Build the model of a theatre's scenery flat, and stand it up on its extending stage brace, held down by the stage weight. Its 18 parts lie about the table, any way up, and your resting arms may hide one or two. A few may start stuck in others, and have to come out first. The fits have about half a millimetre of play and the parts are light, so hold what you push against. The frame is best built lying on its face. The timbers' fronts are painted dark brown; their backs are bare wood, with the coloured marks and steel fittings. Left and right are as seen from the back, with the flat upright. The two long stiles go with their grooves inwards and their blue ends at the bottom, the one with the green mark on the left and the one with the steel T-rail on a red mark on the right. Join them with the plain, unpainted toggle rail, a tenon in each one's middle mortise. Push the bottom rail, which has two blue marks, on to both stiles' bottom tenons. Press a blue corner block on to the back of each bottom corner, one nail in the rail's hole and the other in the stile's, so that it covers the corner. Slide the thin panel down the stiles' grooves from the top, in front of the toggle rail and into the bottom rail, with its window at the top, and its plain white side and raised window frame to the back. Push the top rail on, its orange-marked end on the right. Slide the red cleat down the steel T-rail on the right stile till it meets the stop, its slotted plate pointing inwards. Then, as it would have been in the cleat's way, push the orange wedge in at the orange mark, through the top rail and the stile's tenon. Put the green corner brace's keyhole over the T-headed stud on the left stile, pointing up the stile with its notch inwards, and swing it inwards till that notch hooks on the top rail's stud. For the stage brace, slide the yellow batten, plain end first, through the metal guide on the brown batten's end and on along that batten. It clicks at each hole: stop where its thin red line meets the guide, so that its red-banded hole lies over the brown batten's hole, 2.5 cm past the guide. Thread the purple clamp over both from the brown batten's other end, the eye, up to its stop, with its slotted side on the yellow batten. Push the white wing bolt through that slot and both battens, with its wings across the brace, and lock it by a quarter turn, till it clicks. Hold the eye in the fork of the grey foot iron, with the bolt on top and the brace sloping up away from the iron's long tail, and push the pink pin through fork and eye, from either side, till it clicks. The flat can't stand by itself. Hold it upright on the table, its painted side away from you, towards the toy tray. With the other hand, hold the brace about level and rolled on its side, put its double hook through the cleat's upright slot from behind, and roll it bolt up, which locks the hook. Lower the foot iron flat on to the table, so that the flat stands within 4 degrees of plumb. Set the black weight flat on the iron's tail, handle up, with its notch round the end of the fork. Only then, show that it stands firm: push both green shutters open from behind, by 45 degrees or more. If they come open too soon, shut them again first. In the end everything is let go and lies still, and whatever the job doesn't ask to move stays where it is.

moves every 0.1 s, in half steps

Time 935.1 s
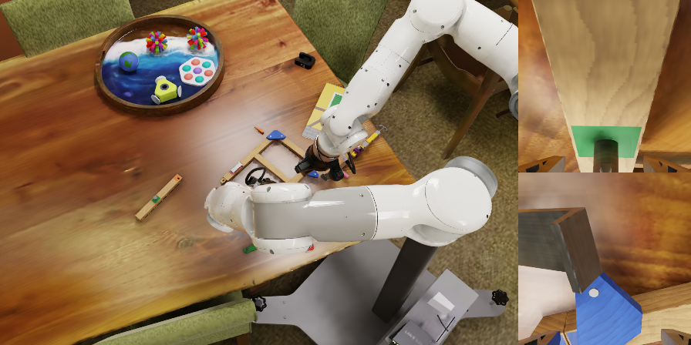C560 R535794425485596522416499446045e592674452 L518799412547571552426500568035e509683334

R498504504 L503502506
R498506504 L503504504
R500506504 L503502504
R500504504 L503502506
R497504506 L503502506
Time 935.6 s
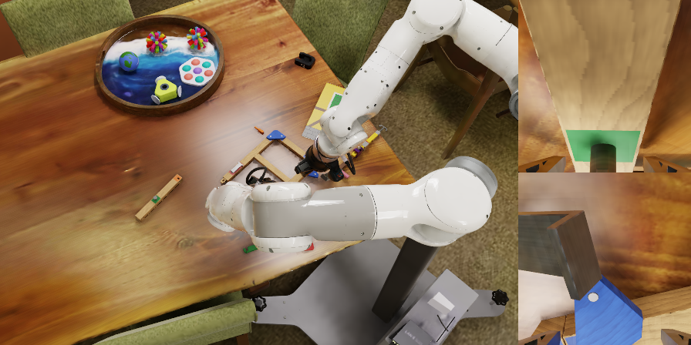C560 R535795425485596522416499446045e592675451 L518800412547571552426500568035e508683335

R497506506 L503504504
R500506504 L503504506
R500506504 L503502506
R498506504 L503502506
R497506506 L502502504
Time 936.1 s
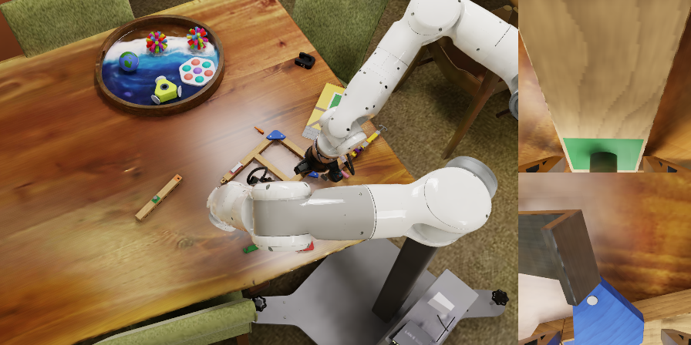C560 R534797426485596522416499446045e592676451 L519801413547571552426500568035e508684336

R497504506
R499504506
R500504504 L502498504
hold
hold
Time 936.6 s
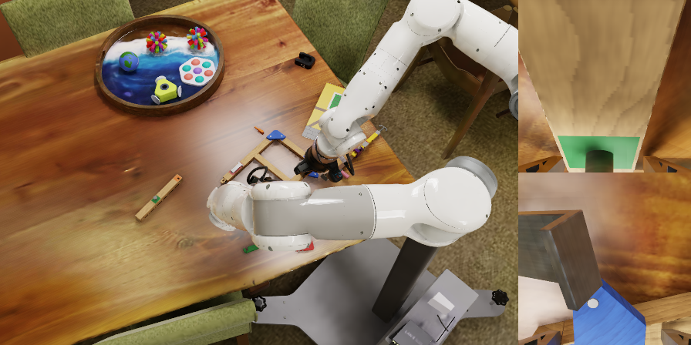C560 R534797426485596522416499446045e592676451 L519801413547571552426500567035e508684336

hold
hold
hold
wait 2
R500500500502500500460 L500500500500498500465
R500500500502500500460 L500500500500498500465
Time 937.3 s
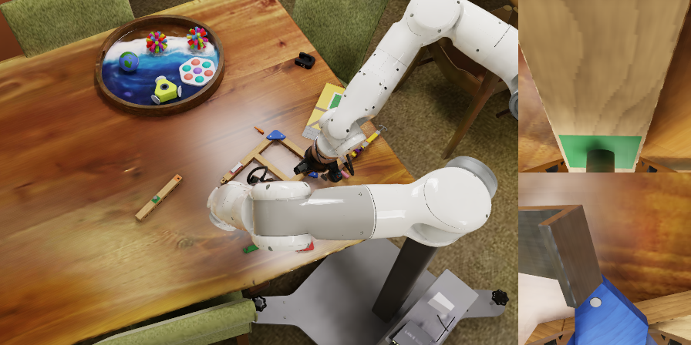C560 R534797426485596523416499446030e591676451 L519801413547571552426500567021e508684336

R500500500500500500469 L502500498500500500479
R500498500500500500470 L500500498500500500481
R500498500500500500470 L500500498500500500481
L500500498500500500481
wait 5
R500496500
R500496500
R500496500
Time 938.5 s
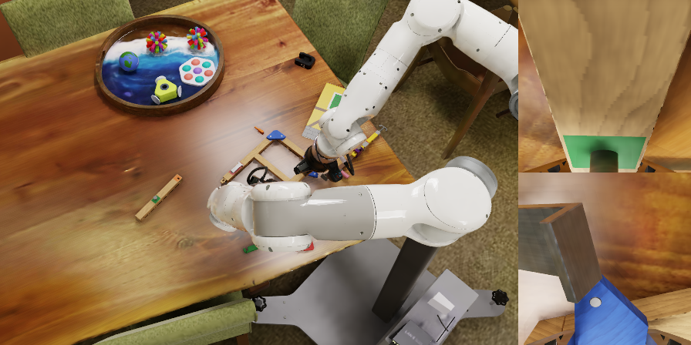C560 R534797426484596523416499446030e591676451 L519801413547571552426500567020e508684335

R500496500
R500494500
R500494500
R500496502
R500496502
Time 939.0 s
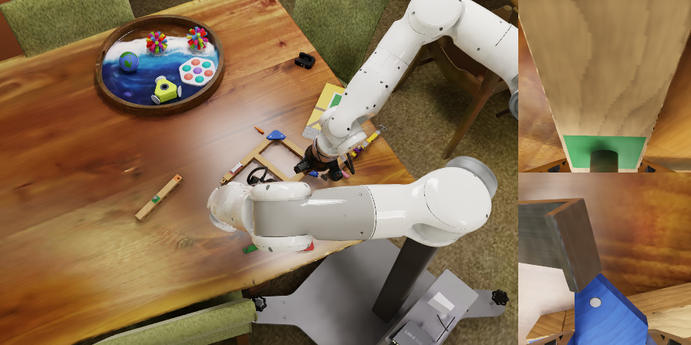C560 R534796426484596523416499446030e592675451 L519801413547571552426500567020e508684335

R500494500
R500494500
hold
R500498502
R500496502
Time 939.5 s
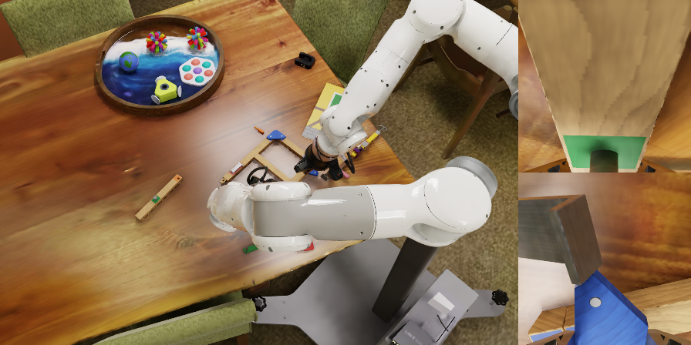C560 R534795426484596523416499446030e592674451 L519801413547571552426500567020e508684335

R500494502
R500494500
R500494500
R500496500
hold
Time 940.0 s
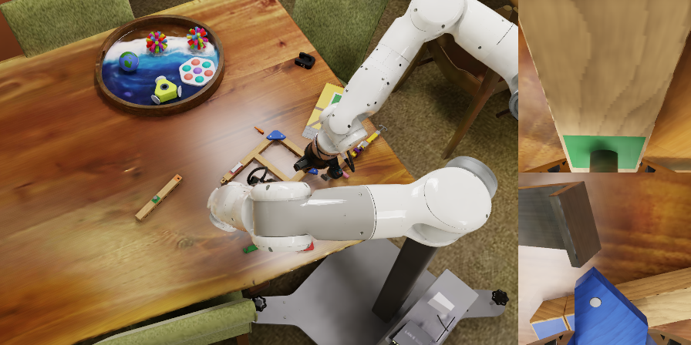C560 R534793427484596523416499446030e592673451 L519801413547571552426500567020e508684335

R502498498
R502496498
R502494498
R502496498
R500496498
R500496500
